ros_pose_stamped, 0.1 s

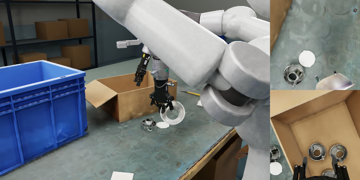R 614 -51 151, 18 29 -94, 87 -50 1, 55. L 382 21 104, 5 -13 -99, -96 -28 -1, 5. Camera -195 628 479, 73 -60 -33, -63 -77 0
right_pose: {position: {x: 0.6142, y: -0.0512, z: 0.1506}, orientation: {x: -0.853, y: -0.493, z: -0.152, w: 0.084}}
right_gripper: {position: 0.0554}
left_pose: {position: {x: 0.3823, y: 0.0213, z: 0.1042}, orientation: {x: 0.799, y: -0.597, z: 0.056, w: 0.037}}
left_gripper: {position: 0.0052}

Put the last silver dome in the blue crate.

right_pose: {position: {x: 0.6145, y: -0.0513, z: 0.1503}, orientation: {x: -0.852, y: -0.493, z: -0.152, w: 0.084}}
right_gripper: {position: 0.0564}
left_pose: {position: {x: 0.3829, y: 0.0227, z: 0.1048}, orientation: {x: 0.799, y: -0.598, z: 0.055, w: 0.032}}
left_gripper: {position: 0.0000}
